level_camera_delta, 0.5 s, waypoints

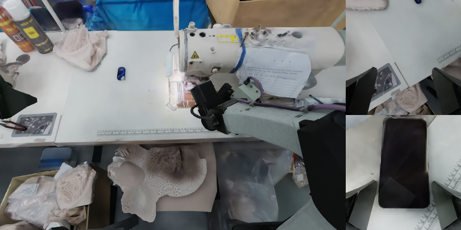R 222 549 288, 69 48 54, 61 1 -79, 86. L -376 365 244, 40 57 72, 88 -2 -47, 87. Camera 569, 1 90 44, 100 -1 0

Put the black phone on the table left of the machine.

R500501500500501500460 L501500499500501501501
